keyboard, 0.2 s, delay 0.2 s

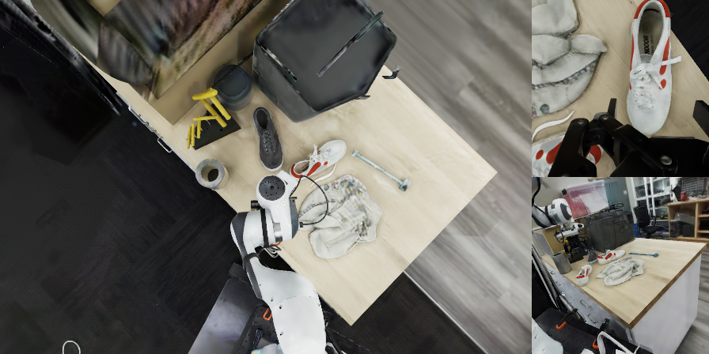R 26 1353 5, 3 99 -14, -100 2 -8, 87. Camera 1493, 0 100 8, 100 0 0

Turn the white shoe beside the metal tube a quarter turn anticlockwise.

-
